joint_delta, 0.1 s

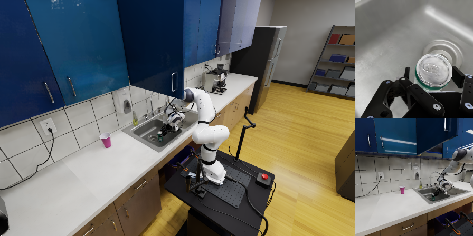R joints -40 45 18 -110 71 147 41, 625 -148 -49, 51 51 -69, 70 -72 -1, 75. Camera -358 853 977, 52 -69 -51, -80 -60 0

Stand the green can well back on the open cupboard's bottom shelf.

R505507503505511514491501
